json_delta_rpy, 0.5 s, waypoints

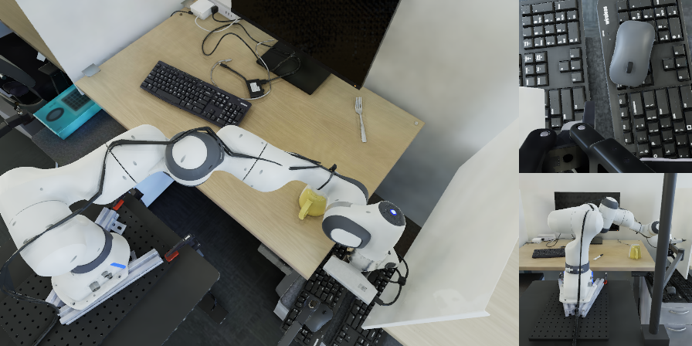R 371 -588 -1, -39 -8 -92, 5 99 -11, 77. Camera 110 -492 1022, 35 29 -89, 63 -77 0

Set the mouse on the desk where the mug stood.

{"arm": {"position": {"x": -10.1, "y": -9.0, "z": 12.5}, "rotation": {"roll": 0.5, "pitch": 0.2, "yaw": -1.3}, "grip": 0.89}}
